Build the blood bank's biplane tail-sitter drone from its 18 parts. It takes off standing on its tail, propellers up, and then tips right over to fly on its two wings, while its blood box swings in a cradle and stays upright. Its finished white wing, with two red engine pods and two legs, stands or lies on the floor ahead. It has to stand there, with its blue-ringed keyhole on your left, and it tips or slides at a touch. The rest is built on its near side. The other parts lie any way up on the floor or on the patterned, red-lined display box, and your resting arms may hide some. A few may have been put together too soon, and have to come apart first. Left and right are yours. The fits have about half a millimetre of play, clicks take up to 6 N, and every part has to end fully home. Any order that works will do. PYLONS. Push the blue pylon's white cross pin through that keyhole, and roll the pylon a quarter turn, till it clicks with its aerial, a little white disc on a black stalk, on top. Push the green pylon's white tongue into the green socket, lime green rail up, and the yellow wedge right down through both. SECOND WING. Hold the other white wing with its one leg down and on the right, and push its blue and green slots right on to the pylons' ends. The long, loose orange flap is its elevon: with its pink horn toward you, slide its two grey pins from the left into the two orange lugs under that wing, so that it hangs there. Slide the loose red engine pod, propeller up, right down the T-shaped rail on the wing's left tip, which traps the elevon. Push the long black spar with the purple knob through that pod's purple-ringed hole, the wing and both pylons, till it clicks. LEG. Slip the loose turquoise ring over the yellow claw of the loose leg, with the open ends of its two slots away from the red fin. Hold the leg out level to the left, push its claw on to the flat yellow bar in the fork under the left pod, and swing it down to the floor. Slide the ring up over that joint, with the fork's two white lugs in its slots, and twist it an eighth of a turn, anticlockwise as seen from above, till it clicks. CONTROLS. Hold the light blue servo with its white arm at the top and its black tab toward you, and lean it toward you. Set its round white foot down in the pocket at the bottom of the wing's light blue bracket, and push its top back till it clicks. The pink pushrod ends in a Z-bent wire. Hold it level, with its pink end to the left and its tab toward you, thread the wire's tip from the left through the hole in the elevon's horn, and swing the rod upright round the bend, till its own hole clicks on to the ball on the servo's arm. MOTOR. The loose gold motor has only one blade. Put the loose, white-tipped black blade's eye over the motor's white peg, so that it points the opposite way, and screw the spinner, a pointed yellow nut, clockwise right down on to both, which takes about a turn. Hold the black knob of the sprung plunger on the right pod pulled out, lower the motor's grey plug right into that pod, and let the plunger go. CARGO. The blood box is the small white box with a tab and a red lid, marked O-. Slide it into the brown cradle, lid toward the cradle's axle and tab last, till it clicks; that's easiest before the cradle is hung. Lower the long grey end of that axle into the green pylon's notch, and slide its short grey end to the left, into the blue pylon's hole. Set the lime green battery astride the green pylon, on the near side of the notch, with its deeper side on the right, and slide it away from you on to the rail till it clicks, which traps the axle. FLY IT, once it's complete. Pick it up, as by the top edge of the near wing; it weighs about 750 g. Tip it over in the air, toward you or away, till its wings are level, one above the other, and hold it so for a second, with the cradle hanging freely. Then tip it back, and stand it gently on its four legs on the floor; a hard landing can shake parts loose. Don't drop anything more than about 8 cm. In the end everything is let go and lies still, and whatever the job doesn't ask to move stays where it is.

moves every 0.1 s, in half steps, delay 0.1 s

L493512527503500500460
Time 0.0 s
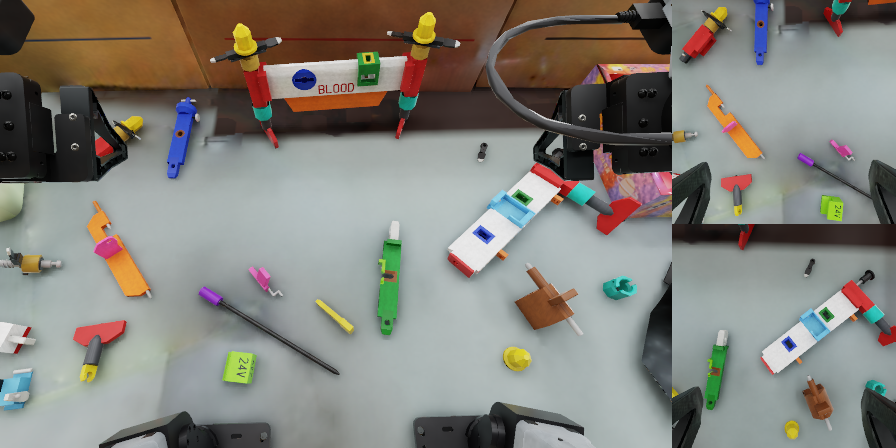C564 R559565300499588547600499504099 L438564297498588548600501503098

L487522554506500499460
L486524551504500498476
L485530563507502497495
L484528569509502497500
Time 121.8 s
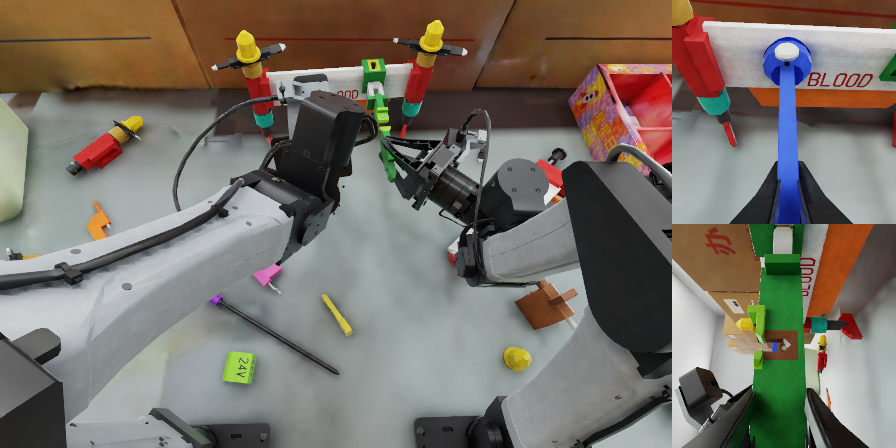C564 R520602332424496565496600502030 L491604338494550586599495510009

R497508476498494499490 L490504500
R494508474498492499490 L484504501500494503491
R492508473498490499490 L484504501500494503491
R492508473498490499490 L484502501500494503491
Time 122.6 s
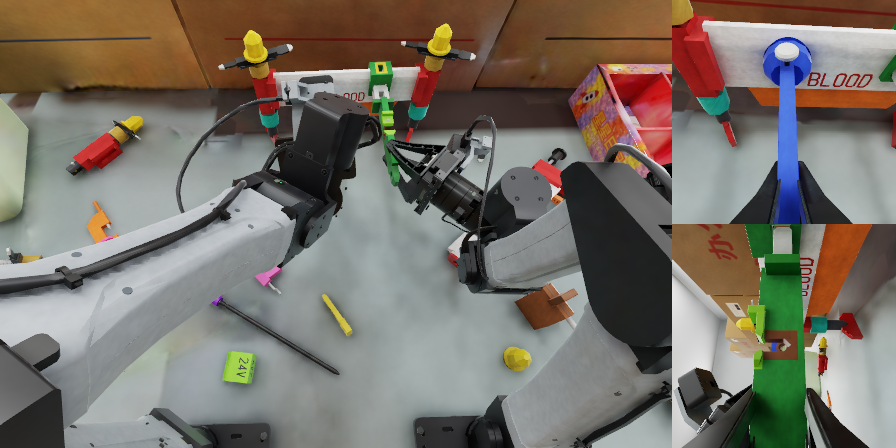C564 R522602330425495566495600502030 L493604337496551586600494508009

R495502494 L492502501
L493500503
R500490503 L494500501
R500488503507502500490 L494500501
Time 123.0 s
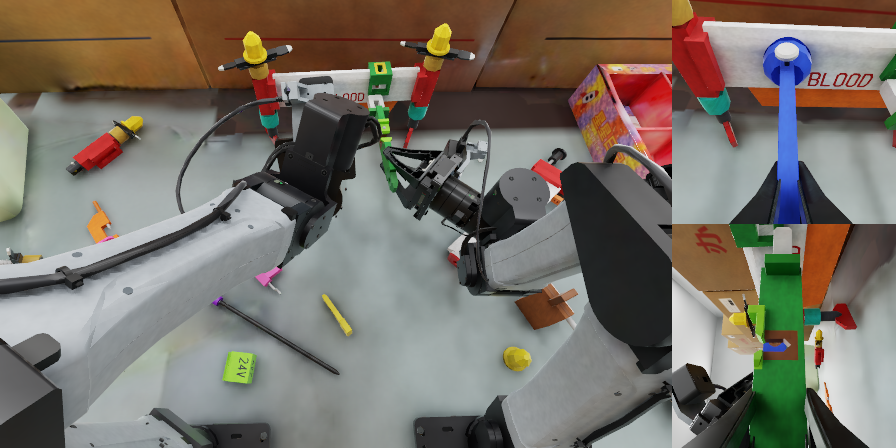C564 R521604329423498564495600498030 L493605337496551586600494508009

R500486503507502500490 L494500501
R500486503507502500490 L494502501
R500488503506502499490 L494500501
R500490503 L494500501
R500492503 L496500502
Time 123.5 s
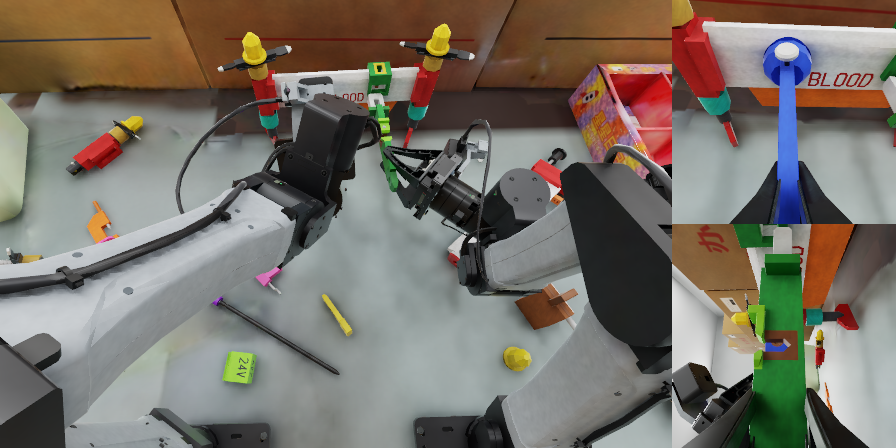C564 R521604329423497564495600499030 L492605337495551586600495508009

R500492503 L496500502
R500492503
R502492504
R502492504
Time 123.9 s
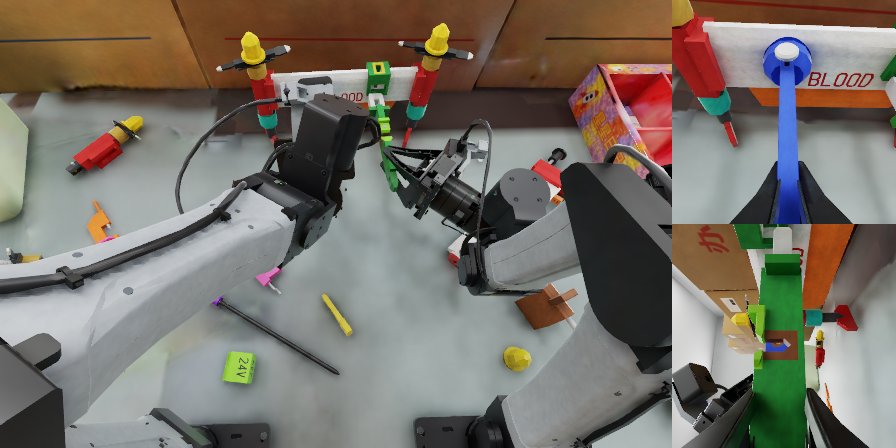C564 R521604329423497564495600499030 L492605337495551586599495509009

R500494503
R500496503
hold
hold
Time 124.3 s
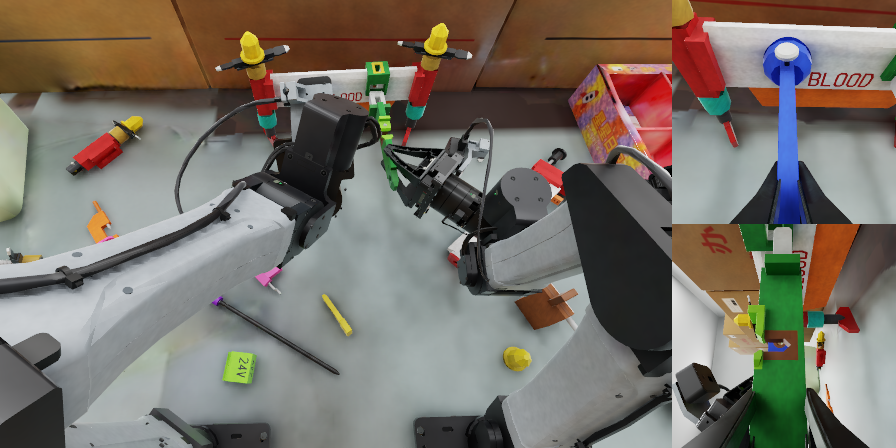C564 R521603329424496564495600500030 L492605337494551586599495509009

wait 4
R502498494
R502496490501502498490
R503496482501504498490
R502504487
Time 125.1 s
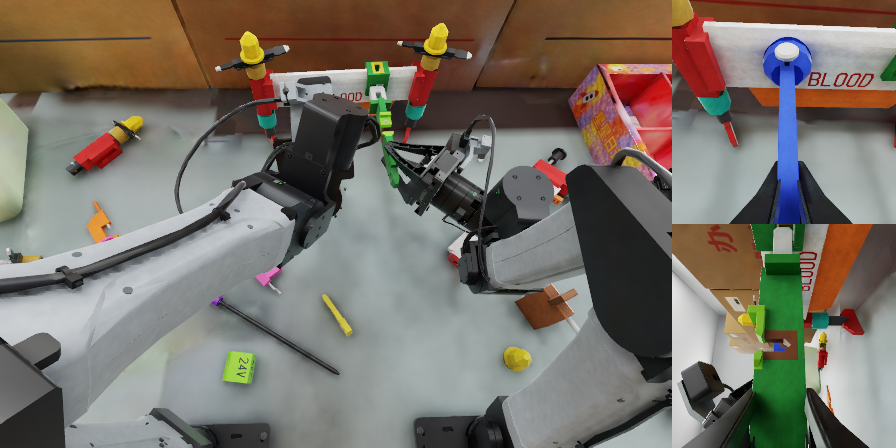C564 R521601329424495565496600503030 L492605337494551586599495509009

R502512494
R501512498
R501512498
R500512497
